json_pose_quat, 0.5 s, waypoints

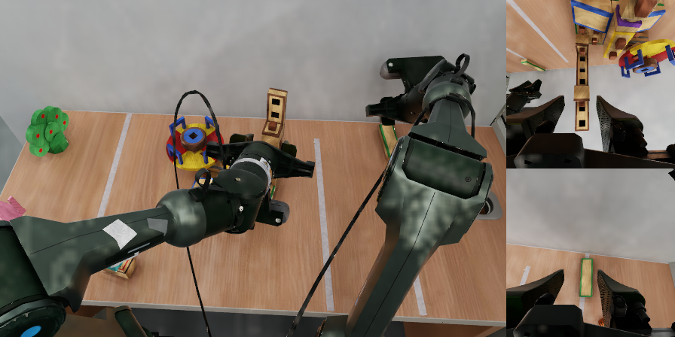R 482 -296 95, 51 4 -86, 12 -99 2, 53. L 318 -29 180, 84 -15 -53, 18 98 2, 53. Camera -112 -31 712, 58 3 -81, 6 -100 0
{"right": {"position": [0.482, -0.296, 0.095], "rotation": [0.006, -0.962, -0.060, -0.267], "gripper": 0.053}, "left": {"position": [0.318, -0.029, 0.180], "rotation": [0.485, 0.083, 0.870, -0.037], "gripper": 0.053}}

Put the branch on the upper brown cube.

{"right": {"position": [0.485, -0.304, 0.065], "rotation": [0.012, -0.963, -0.052, -0.263]}, "left": {"position": [0.318, -0.030, 0.179], "rotation": [0.484, 0.087, 0.870, -0.037]}}
